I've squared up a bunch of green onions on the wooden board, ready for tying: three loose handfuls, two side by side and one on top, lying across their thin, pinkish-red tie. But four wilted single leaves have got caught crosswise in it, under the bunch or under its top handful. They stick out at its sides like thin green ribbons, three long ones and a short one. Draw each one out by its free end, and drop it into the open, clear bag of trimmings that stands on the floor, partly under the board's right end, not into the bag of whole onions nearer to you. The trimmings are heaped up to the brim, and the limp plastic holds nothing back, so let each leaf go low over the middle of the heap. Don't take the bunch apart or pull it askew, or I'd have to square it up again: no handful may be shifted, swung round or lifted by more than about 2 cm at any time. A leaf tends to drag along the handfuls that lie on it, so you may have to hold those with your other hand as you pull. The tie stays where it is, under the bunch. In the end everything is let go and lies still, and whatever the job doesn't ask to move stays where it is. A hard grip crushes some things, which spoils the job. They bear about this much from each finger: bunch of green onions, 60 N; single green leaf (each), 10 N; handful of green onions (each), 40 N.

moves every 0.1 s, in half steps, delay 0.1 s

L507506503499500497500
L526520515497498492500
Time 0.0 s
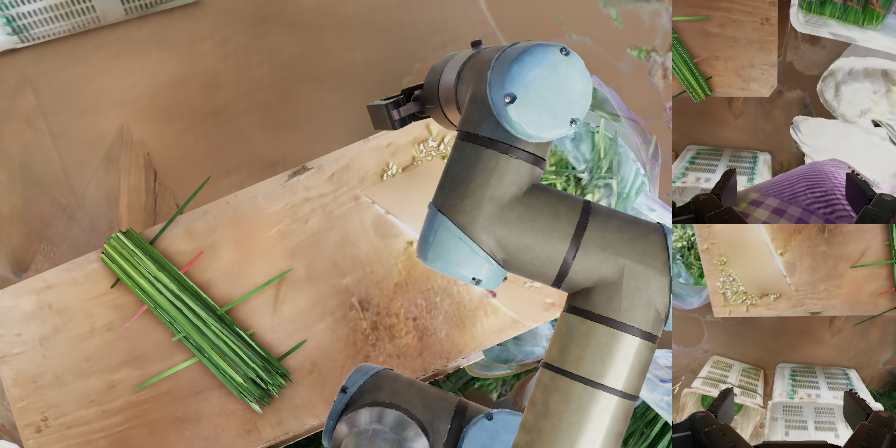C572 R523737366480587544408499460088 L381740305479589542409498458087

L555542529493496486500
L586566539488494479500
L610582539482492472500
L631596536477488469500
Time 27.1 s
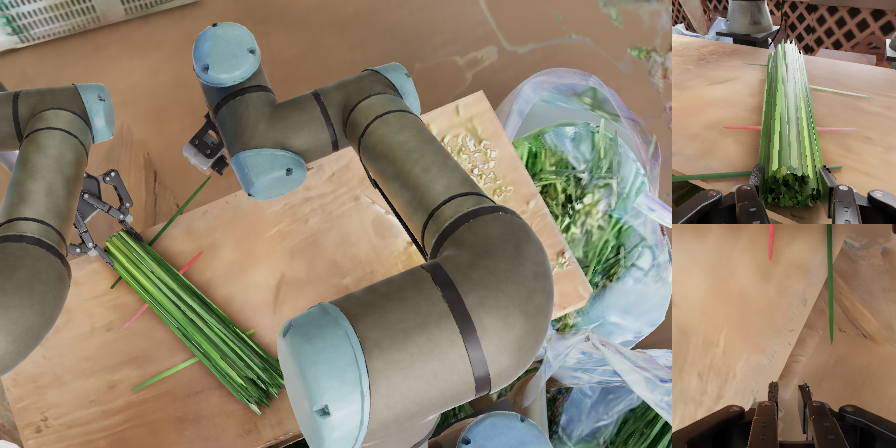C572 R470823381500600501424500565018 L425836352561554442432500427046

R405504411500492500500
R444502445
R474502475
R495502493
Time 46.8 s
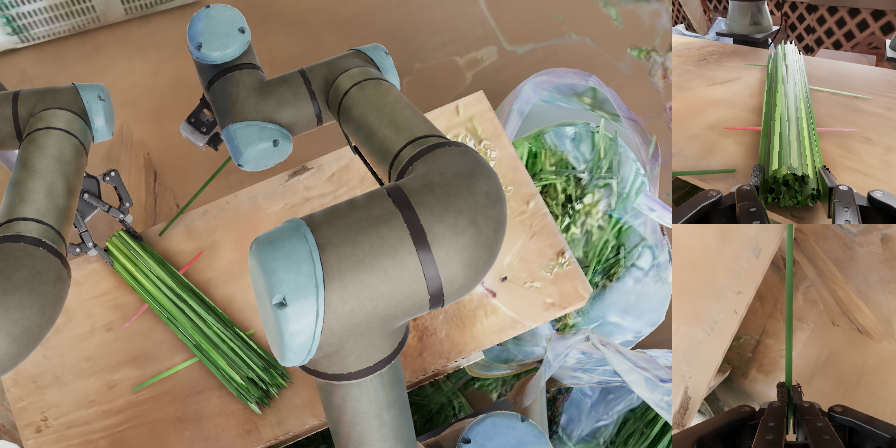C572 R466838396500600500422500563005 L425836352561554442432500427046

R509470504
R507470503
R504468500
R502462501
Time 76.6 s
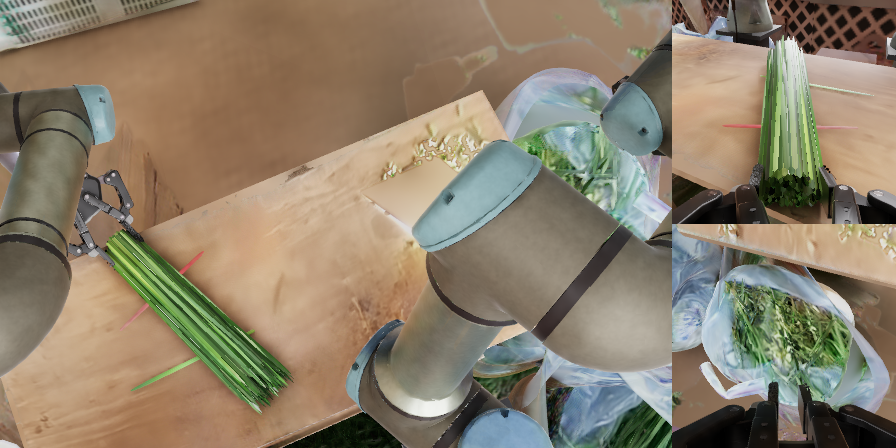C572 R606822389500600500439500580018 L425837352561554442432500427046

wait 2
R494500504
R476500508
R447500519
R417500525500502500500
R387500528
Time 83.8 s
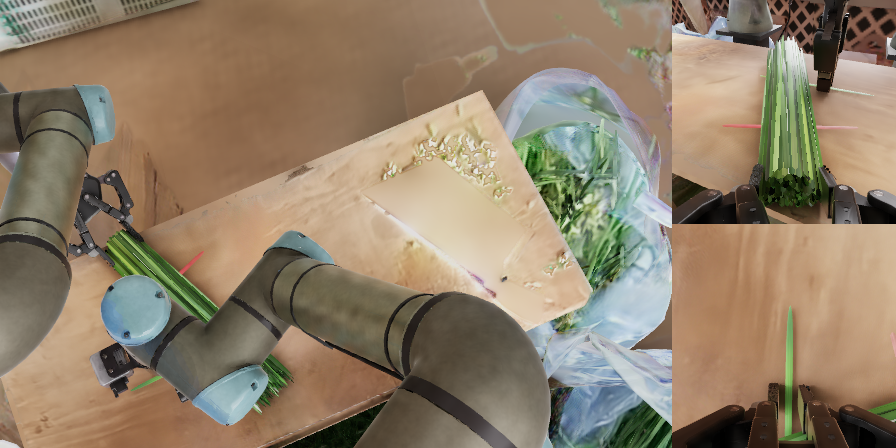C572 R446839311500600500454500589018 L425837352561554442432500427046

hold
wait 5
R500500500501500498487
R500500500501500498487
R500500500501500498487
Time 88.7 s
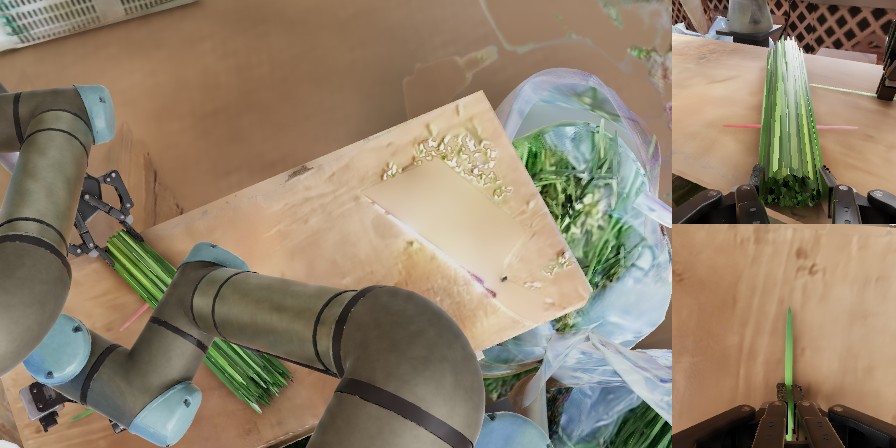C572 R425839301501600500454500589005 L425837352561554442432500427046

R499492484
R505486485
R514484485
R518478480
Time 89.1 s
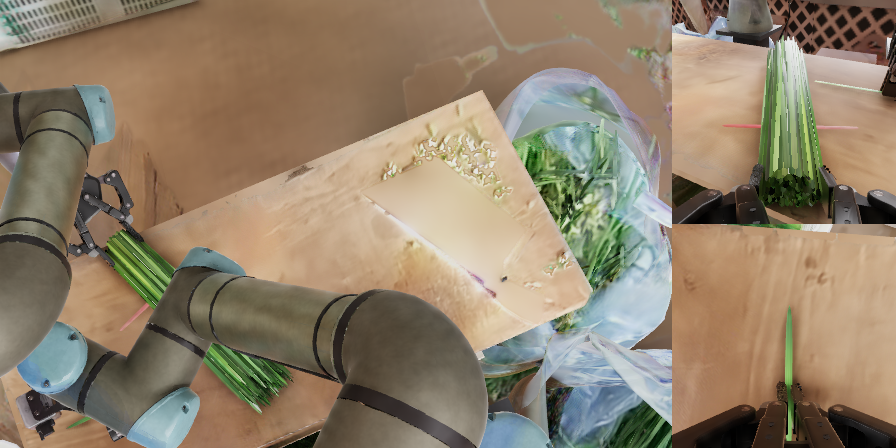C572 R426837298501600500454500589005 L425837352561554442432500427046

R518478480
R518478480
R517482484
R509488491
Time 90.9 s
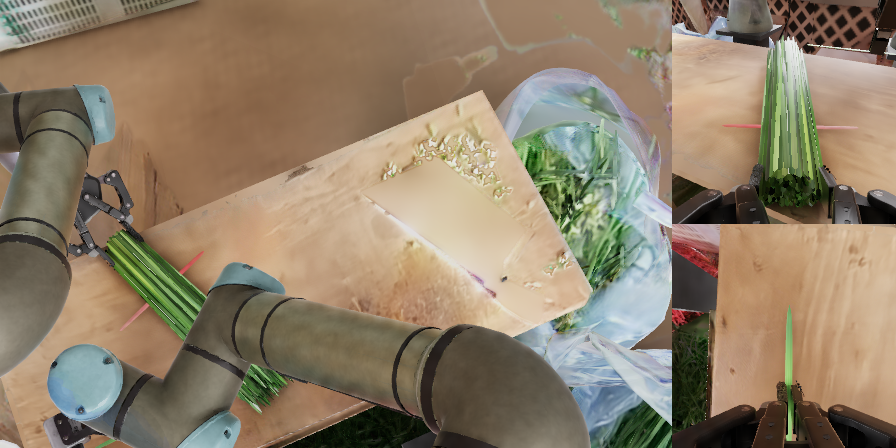C572 R437827290500600500454500589005 L425837352561554442432500427046

R529488490
R531488490
R531490490
R528490491
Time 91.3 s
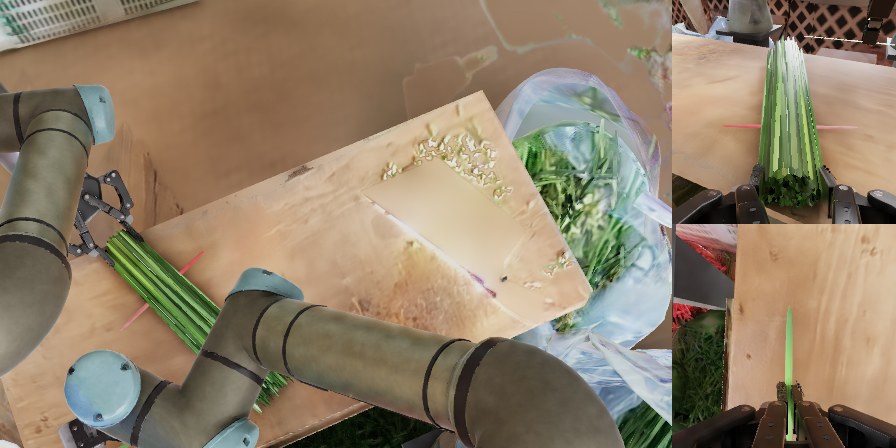C572 R443825288500600500454500589005 L425837352561554442432500427046

R521492492
R520494494
R520498496
R521498497
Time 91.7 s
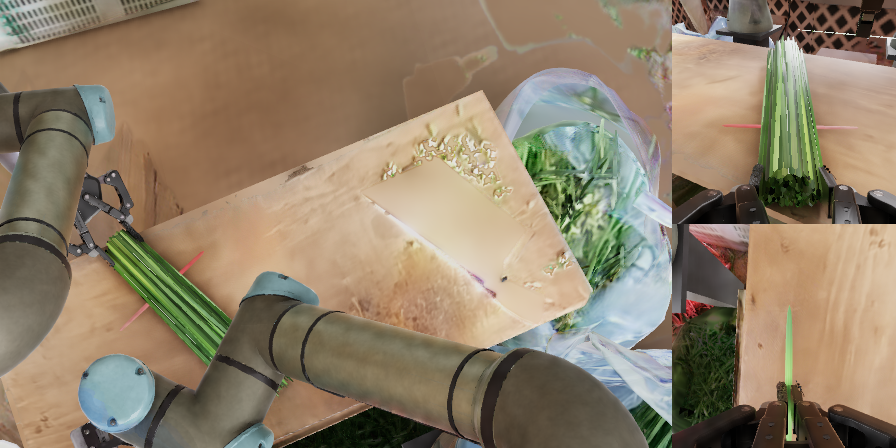C572 R446823287500600500454500589005 L425837352561554442432500427046

R519498498
R517496497
R516498499
R514498498
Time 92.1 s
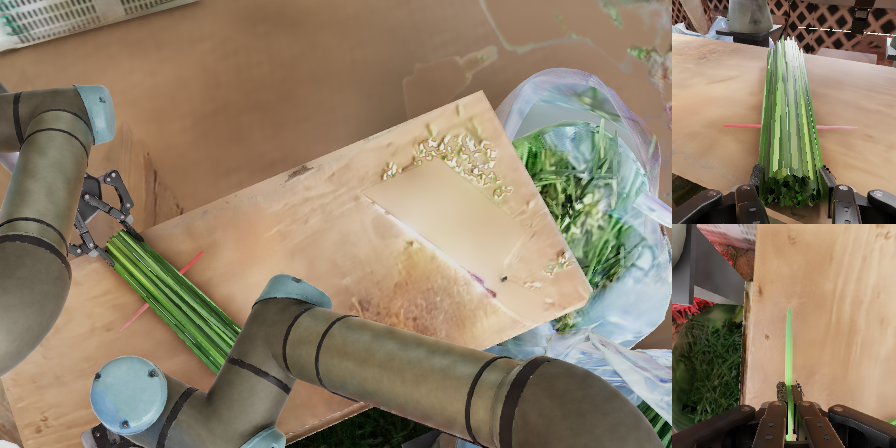C572 R450822286500600500454500589005 L425837352561554442432500427046

R514500498
R512500497
R512500499
R509500500
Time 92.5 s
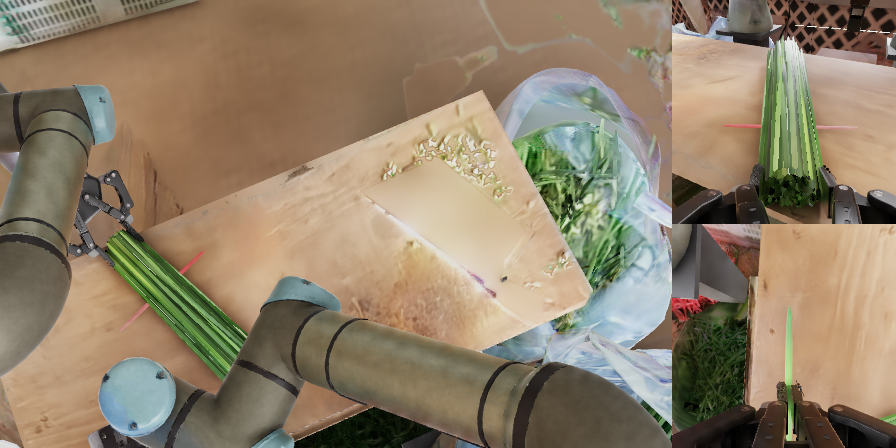C572 R452822286500600500454500589005 L425837352561554442432500427046

R509500500
R510500498
R509500500
R509500500
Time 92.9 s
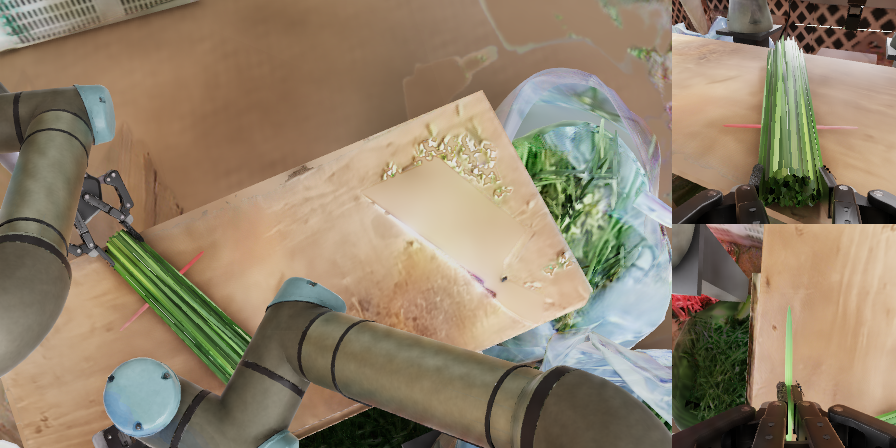C572 R453822285500600500454500589005 L425837352561554442432500427046

R507500499
R507500499
R507500499
R507500499
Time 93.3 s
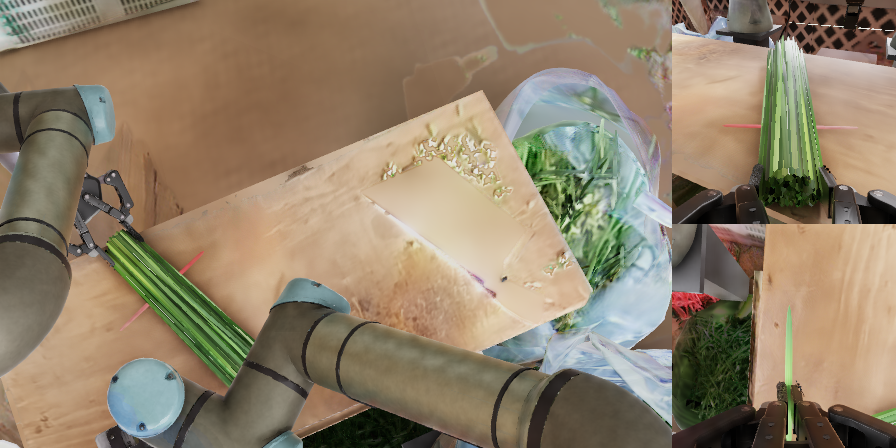C572 R454821285500600500454500589005 L425837352561554442432500427046

R507500499
R507500499
R509502500
R509500500
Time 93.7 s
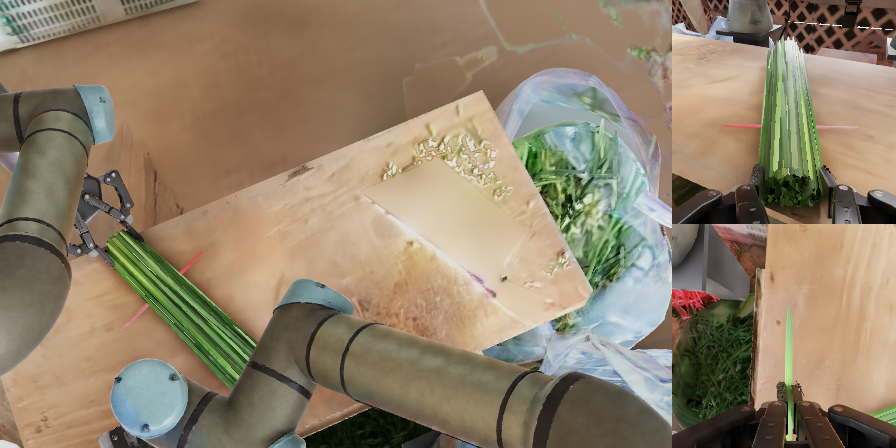C572 R455821285500600500454500589005 L425837352561554442432500427046

R506502501
hold
hold
hold
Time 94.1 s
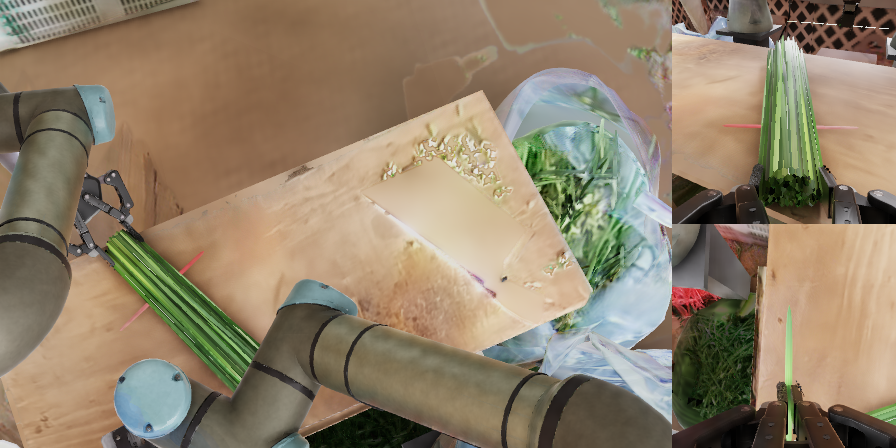C572 R456821285500600500454500589005 L425837352561554442432500427046

hold
R502502505
R499500521
R497498547
R498496579
R501496605
R510496629
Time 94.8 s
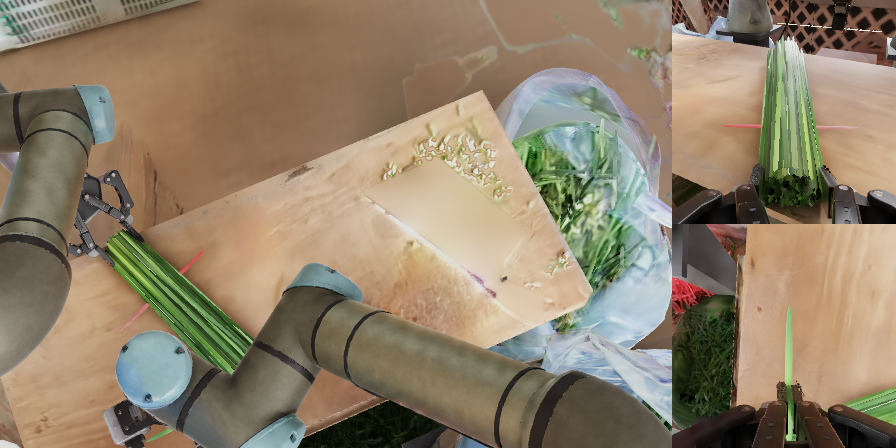C572 R456821295500600500454500589005 L425837352561554442432500427046

R520496649
R535494668
R553494681
R575494691
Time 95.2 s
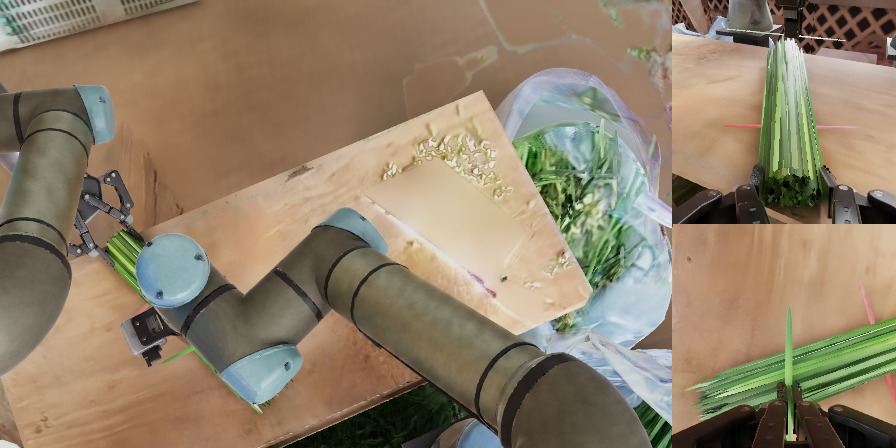C572 R460820322500600500454500589005 L425837352561554442432500427046

R601496697
R628498696
R653498690
R676500679
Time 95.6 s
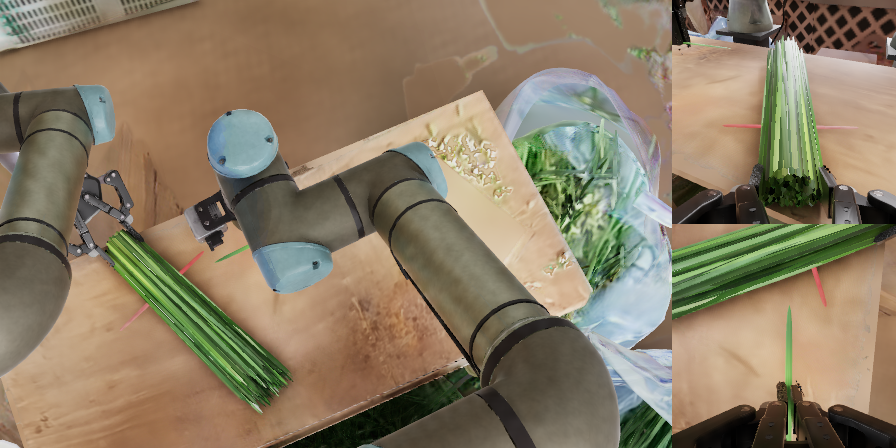C572 R479820356500600500454500589005 L425837352561554442432500427046

R695500662
R714500642
R727500619
R735502597
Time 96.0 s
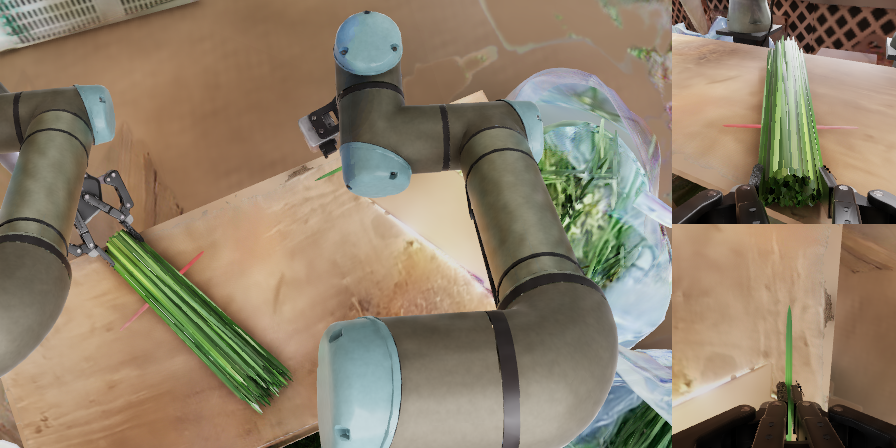C572 R510820382500600500454500589005 L425837352561554442432500427046

R737504571
R732504549
R719504525
R702504508
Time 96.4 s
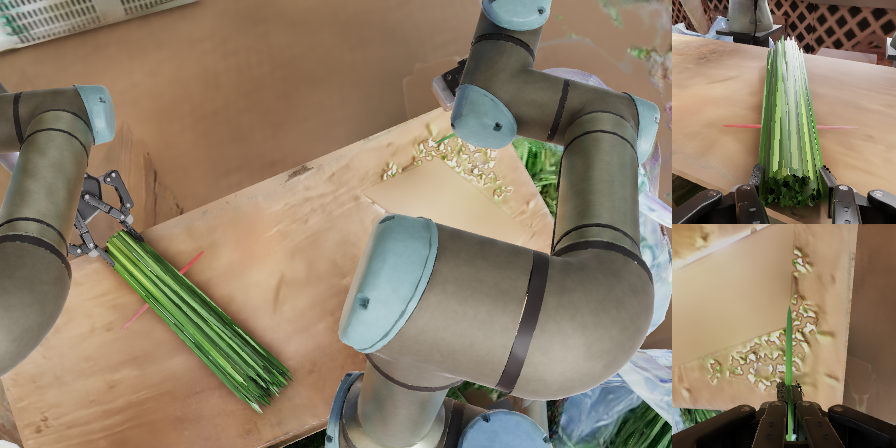C572 R552821396500600500454500589005 L425837352561554442432500427046

R682502496
R656502488
R628502483
R592502484
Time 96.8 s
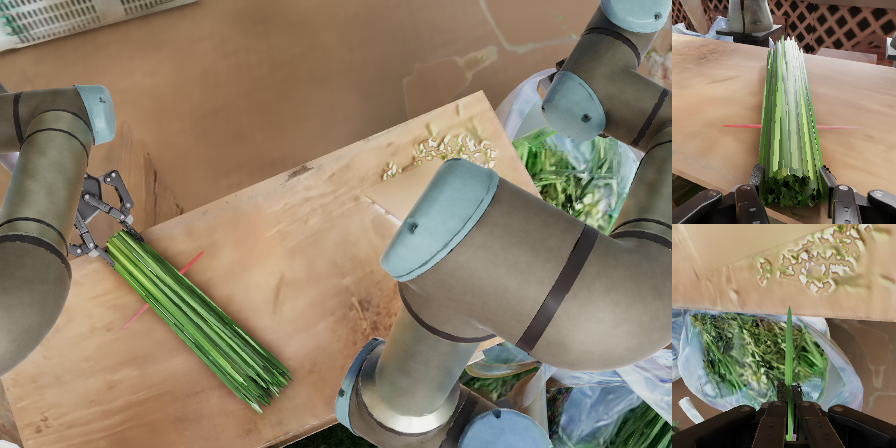C572 R589822396500600500454500589005 L425837352561554442432500427046

R556500489
R524500496
R506500501
hold
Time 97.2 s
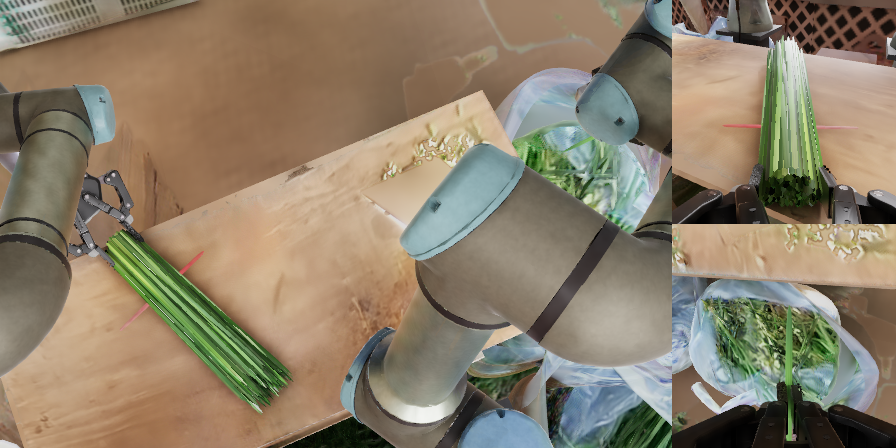C572 R598822394500600500454500589005 L425837352561554442432500427046

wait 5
R503514504
R511556514
R517616524
R519674525
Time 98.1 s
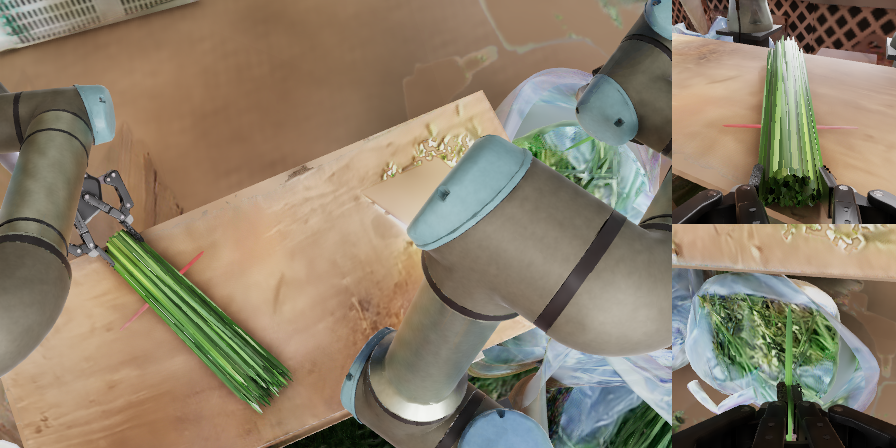C572 R600827396501600501454500589005 L425837352561554442432500427046

R513710515
R502726501
R489722486
R482698474
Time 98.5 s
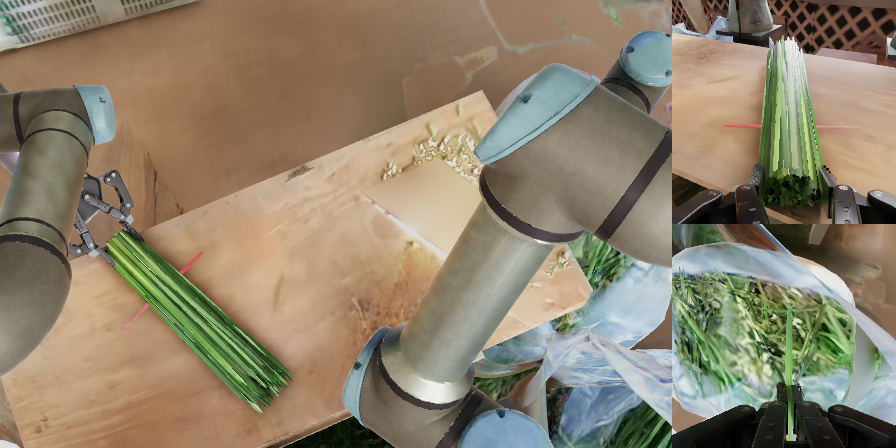C572 R602864399501600501454500589005 L425837352561554442432500427046

R477656469
R482600474
R490544484
R496510494
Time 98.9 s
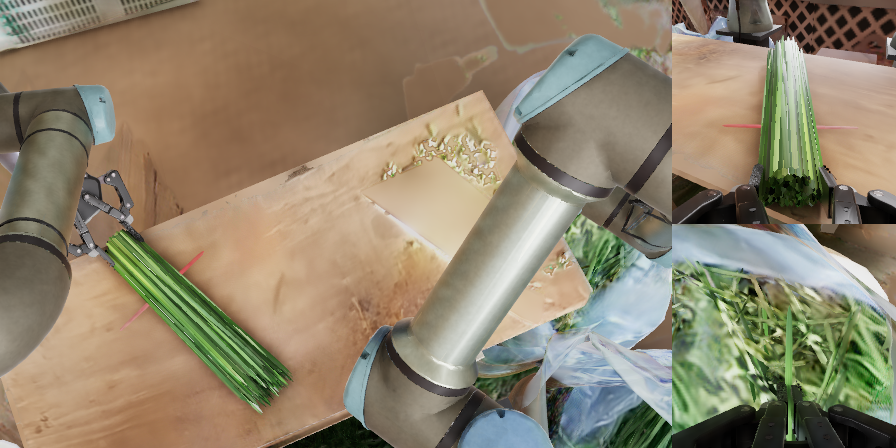C572 R599889395501600500454500589005 L425837352561554442432500427046

hold
hold
hold
R499500497500500500540 L500498500
R499498497500500500540 L500496500
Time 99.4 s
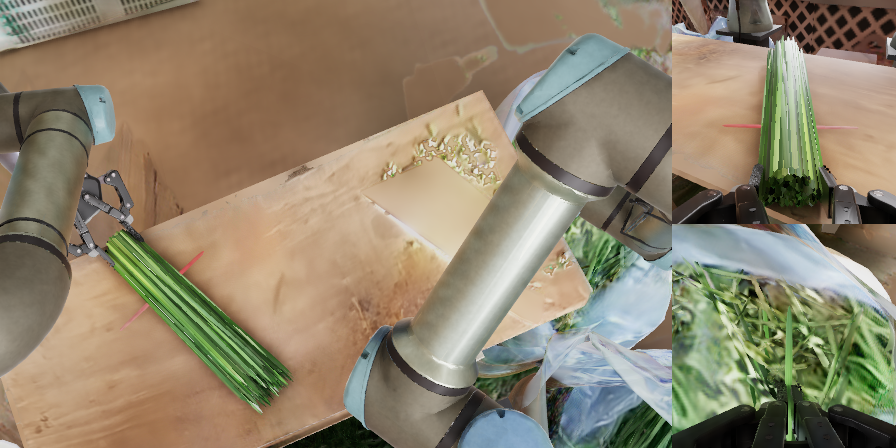C572 R598890394500600500454500589005 L425837352561554442432500427046

R501496498500500500539 L500496500
R502496501500500500527
R502498501500500500515 L500498500500500500529
L500498500500500500529
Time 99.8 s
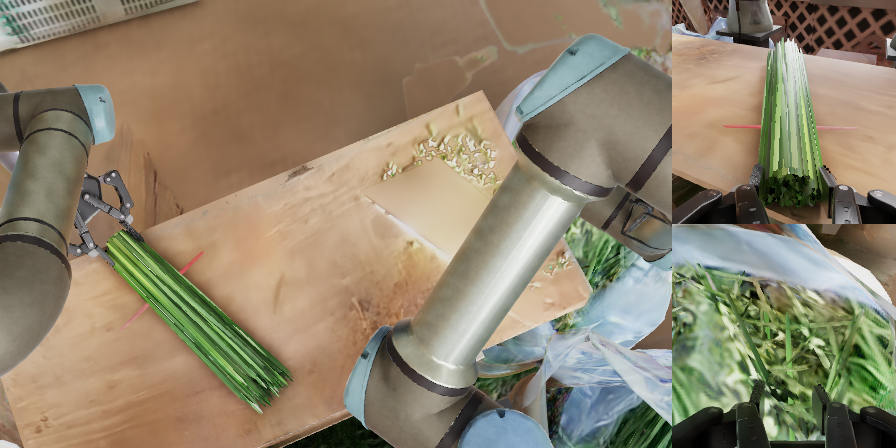C572 R598890394500600500454500589044 L425837352561554442432500427046

L500498500500500500529
L500498500500500500519
L500498500500500500507
hold
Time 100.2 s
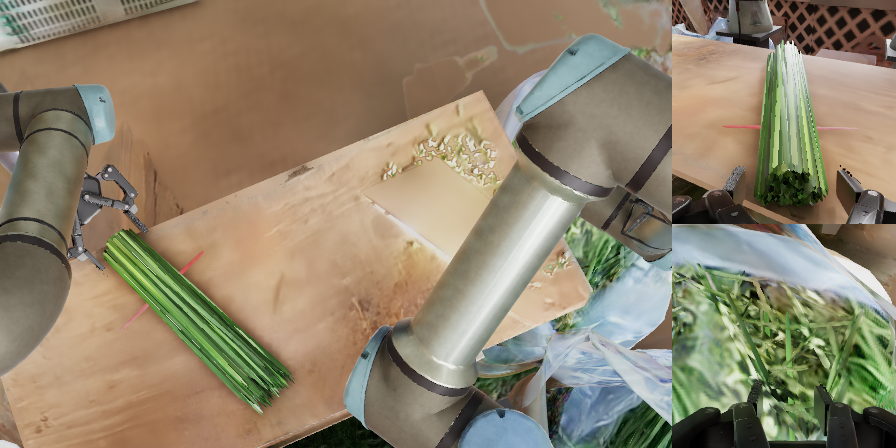C572 R598890394500600500454500589045 L425837351561554442432499427076

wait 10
R503486504
R509446513
R516390523
R518336526
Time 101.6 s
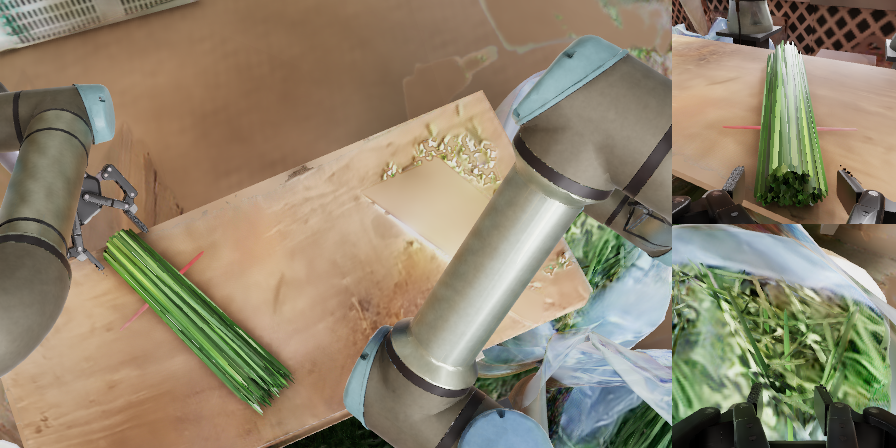C572 R599884395500600500454500589045 L425837351561554442432499427076

R515300520
R504280506
R493282492
R482302478
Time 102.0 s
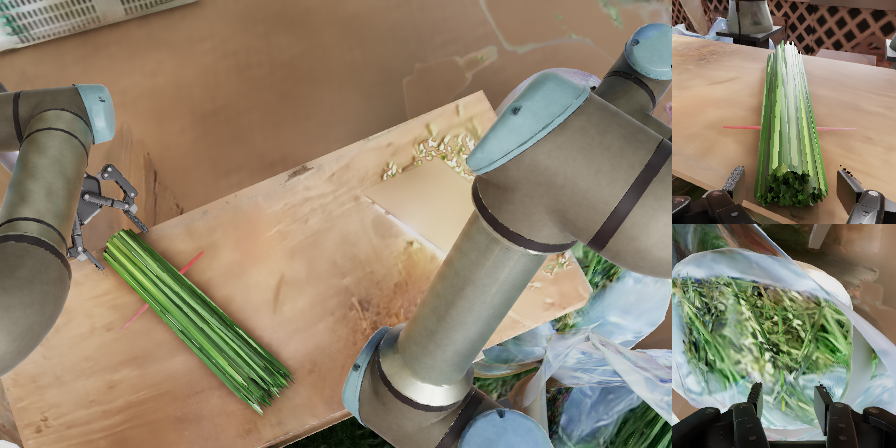C572 R602849398500600500454500589045 L425837351561554442432499427076

R479340474
R482396478
R490454489
R495490496
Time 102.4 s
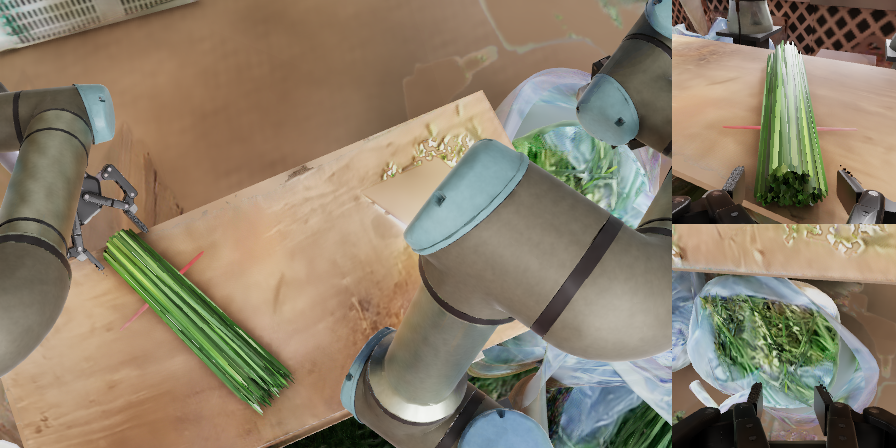C572 R599822394501600500454500589045 L425837351561554442432499427076

hold
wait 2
L489474513
L469422532
L459400540
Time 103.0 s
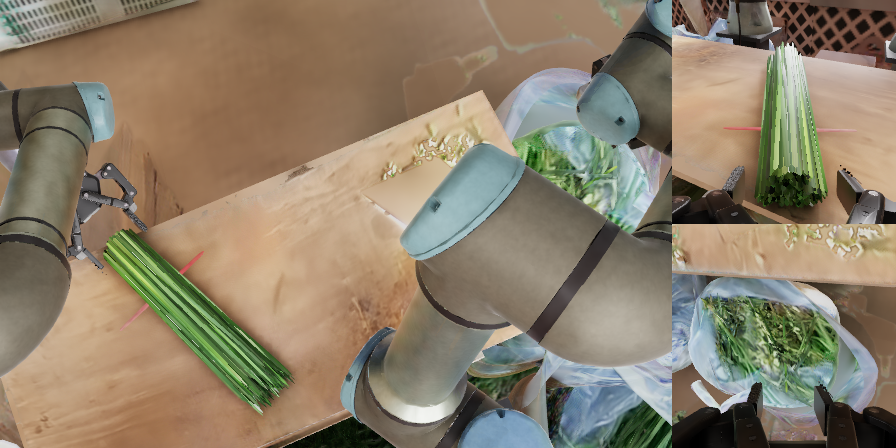C572 R599821394501600500454500589045 L424834353561554442432499427076

L471432524
L488480506
hold
hold
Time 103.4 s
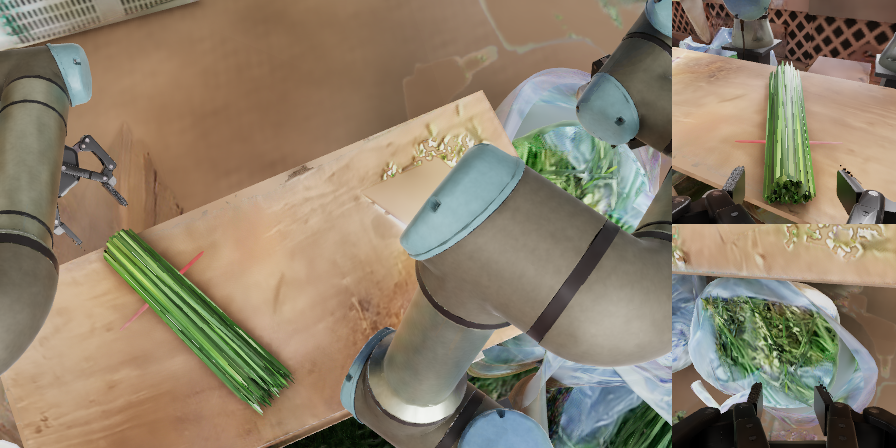C572 R598822394501600500454500589045 L420823357561554442432499427076

hold
hold
hold
hold
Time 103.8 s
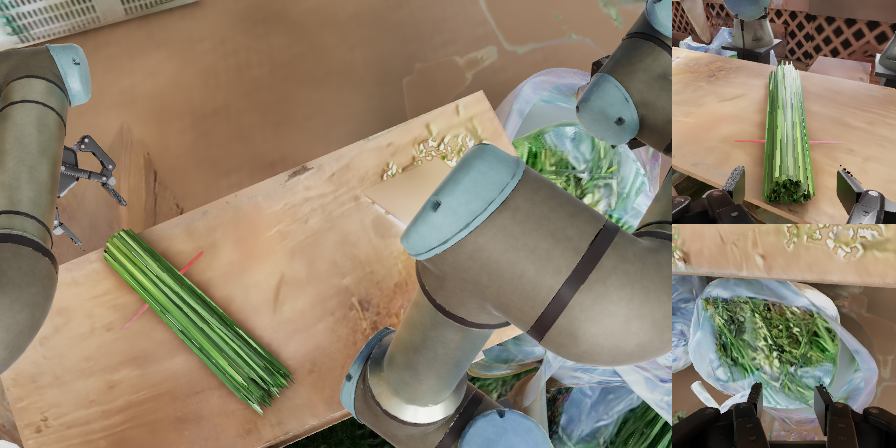C572 R598822394500600500454500589045 L419823357561554442432499427076

hold
hold
hold
hold
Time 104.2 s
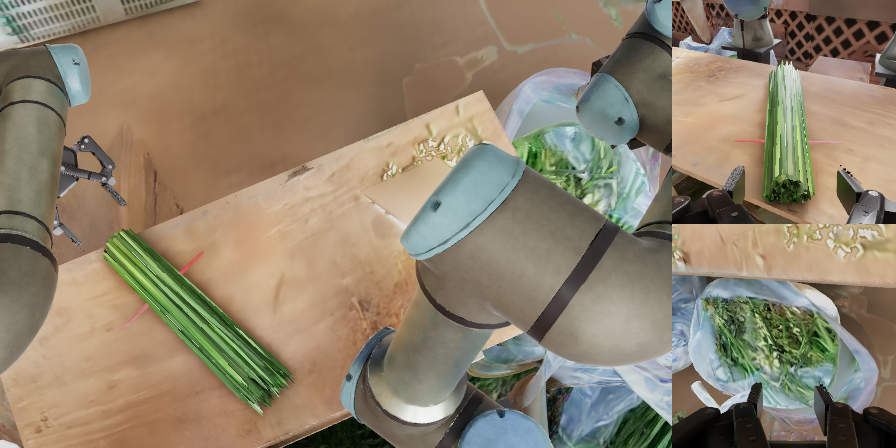C572 R598822394500600500454500589045 L419823357561554442432499427076

hold
hold
hold
hold
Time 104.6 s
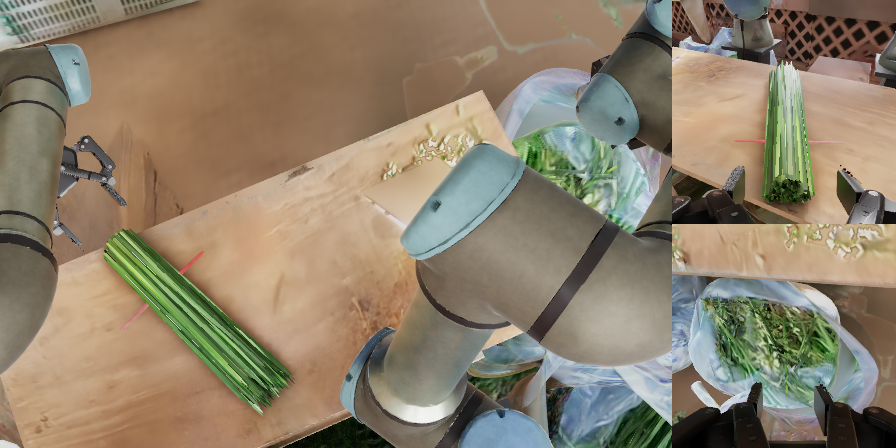C572 R598822394500600500454500589045 L419823357561554442432499427076

done
